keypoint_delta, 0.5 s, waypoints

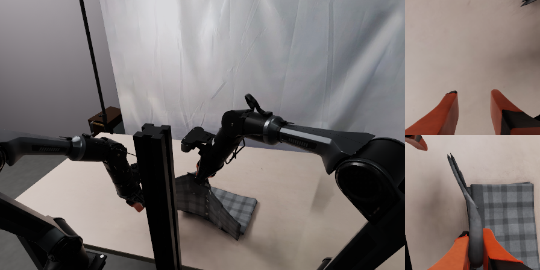R -3 408 496, -37 89 27, 44 -9 89, 12. L -209 532 501, 13 98 14, 75 0 -66, 32. Camera 620, 0 49 87, 100 0 0

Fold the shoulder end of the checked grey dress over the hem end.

R571577638449469456437485434 L500500501496501502503501496
